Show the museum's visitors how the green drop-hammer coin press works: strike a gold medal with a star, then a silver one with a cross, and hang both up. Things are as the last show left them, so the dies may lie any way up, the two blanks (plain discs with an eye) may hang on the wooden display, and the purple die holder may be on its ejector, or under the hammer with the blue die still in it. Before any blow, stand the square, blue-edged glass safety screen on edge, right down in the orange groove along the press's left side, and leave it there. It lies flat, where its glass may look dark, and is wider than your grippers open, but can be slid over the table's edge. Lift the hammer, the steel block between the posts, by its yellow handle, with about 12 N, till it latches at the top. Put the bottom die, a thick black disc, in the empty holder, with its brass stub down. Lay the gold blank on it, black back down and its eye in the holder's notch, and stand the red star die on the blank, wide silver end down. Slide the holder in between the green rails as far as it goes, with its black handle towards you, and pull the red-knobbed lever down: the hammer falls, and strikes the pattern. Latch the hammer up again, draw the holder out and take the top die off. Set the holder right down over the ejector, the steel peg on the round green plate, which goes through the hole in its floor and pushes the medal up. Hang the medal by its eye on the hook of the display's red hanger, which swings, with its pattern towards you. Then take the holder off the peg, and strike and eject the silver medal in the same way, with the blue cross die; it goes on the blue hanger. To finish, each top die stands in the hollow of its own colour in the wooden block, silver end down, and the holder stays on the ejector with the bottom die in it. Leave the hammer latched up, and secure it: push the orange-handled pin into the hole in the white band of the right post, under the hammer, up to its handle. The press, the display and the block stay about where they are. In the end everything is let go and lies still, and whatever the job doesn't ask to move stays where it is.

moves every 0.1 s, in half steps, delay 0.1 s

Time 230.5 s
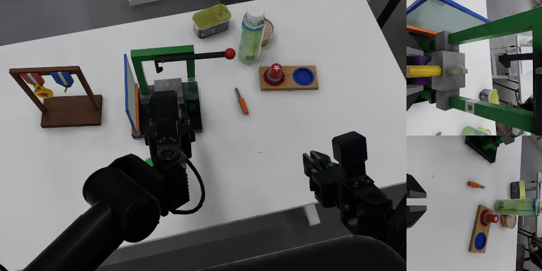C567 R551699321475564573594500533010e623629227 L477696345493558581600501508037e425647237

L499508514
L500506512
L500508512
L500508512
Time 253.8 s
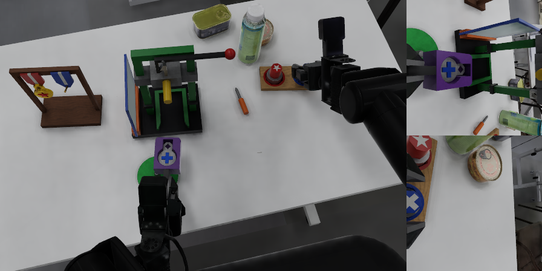C567 R560715387487574566599502517051e582636275 L474708311501557582600500499012e411645215

R512468474 L473530472496480499490
R505476464 L497512487498494500490
R501470445502498500500
R506474452
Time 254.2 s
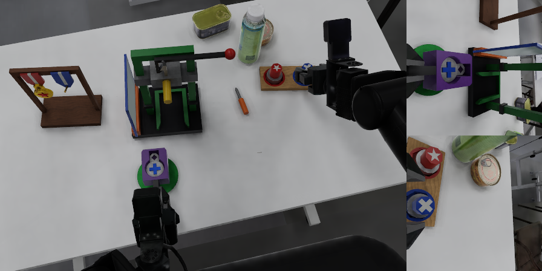C567 R560708380487573567598502517052e591639268 L470713307493558581600500509012e412647211

R501488447502496498500
R493490435504496501500
R491494425504494501500
R493496423504494499500
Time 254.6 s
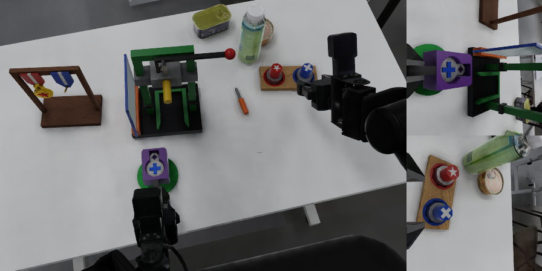C567 R559705369485572568598502520052e599641257 L470712307493558581600500509012e412647211

R491492425504494501500
R489492424504494501500
R493494425e528502434
R490494422502496500500e526500436
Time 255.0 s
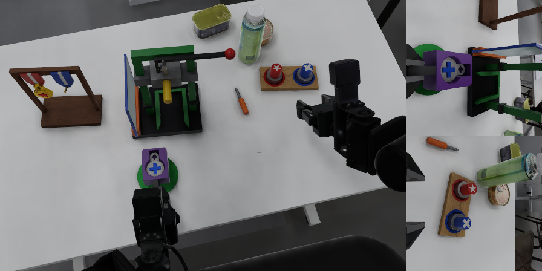C567 R556703354482569570597501524052e606641244 L470712307493558581600500509012e412647211

R491492425504494501500
R491492425504494499500
R491494425504494499500
R490494429504494501500
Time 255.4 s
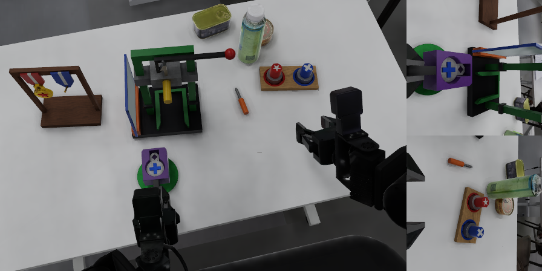C567 R554701340479567571596501527052e611640233 L470712307493558581600500509012e412647211

R498498453
R498496463500498498500
R497492467502498498500
R495494466502496500500
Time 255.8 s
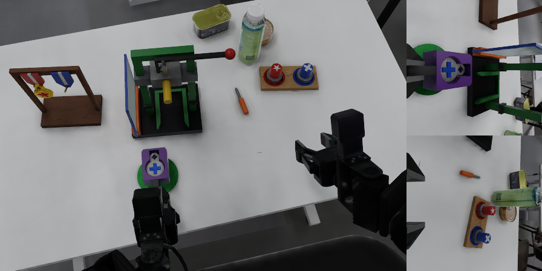C567 R552700330477566572596500530052e615638226 L470712307493558581600500509012e412647211

R498496471
R499496477502498498500
R499496484
R499498484
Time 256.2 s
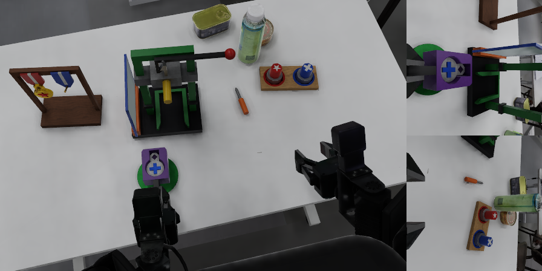C567 R551699325476565572595500531052e617636223 L470712307493558581600500509012e412647211

R499496484
R499496485502498500500
R499496487
R500498492
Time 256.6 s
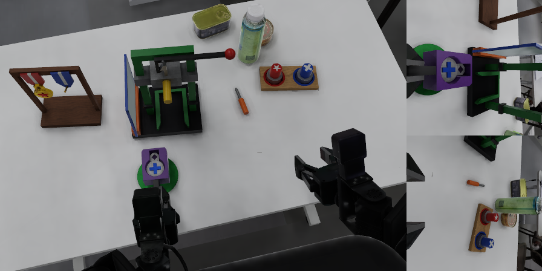C567 R551699322476565572595500532052e617635221 L470712307493558581600500509012e412647211

R501496496
R502496500
R502496502
R502496502
R502496502
hold
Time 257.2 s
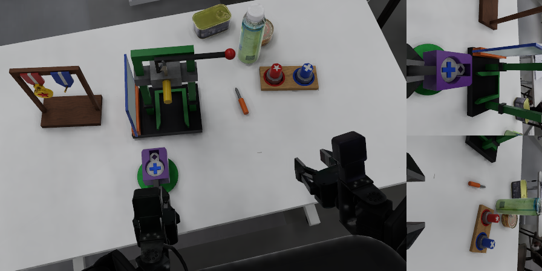C567 R551699321476565572595500532052e618634220 L470712307493558581600500509012e412647211

hold
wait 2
L500504500
L498506500
L500508500
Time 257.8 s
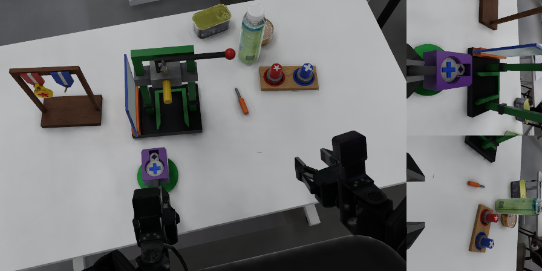C567 R551699321476564572595500532052e618634220 L470713307492558581600500509012e413647211

L500508498
L502508498
L502510498
L502512498
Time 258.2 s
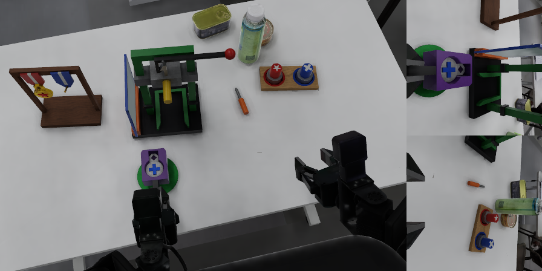C567 R551699321476564572595500532052e618634220 L469714307492558581600500510012e413647211

L502514498
L503516496
L503518496
L503518496
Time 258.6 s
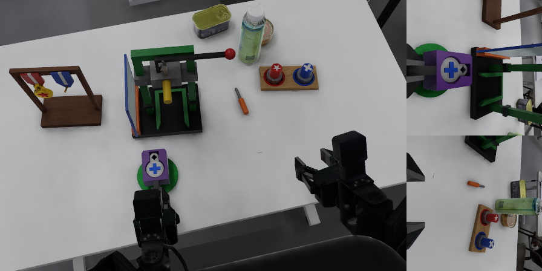C567 R551699321476564572595500532052e618634220 L469716308492557582600500510012e414648211

L503518496
L503512496
L501506496
L503502496
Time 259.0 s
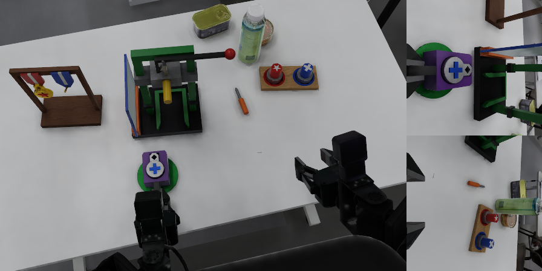C567 R551699321476564572595500532052e618634220 L469719308492557581600500510012e415648211

L503502496
L501502496
L501502496
L501502496
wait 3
L500502498500500500525
L500502498500500500525
L500502500500500500520
L500500502500500500505
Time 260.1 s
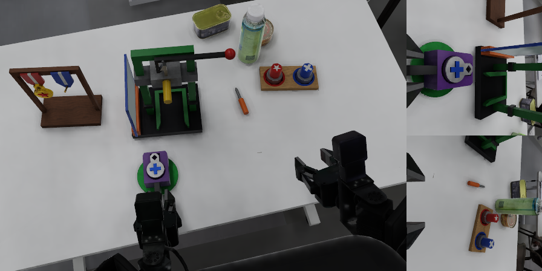C567 R551699321476564572595500532052e618634220 L470719307493558581600499509033e415648211

hold
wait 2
L501470496
L502438492
L499442506488500500505
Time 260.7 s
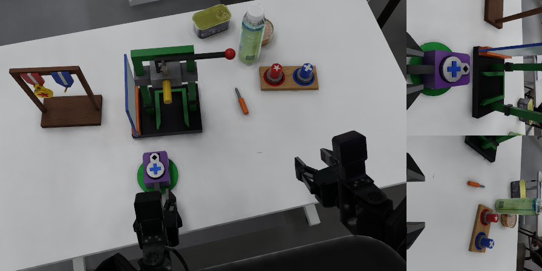C567 R551699321476564572595500532052e618634220 L470715306493558581600499510035e414648211

L494458519474500499505
L492466539470500498508
L492478547468500497506
L494484550468500497509
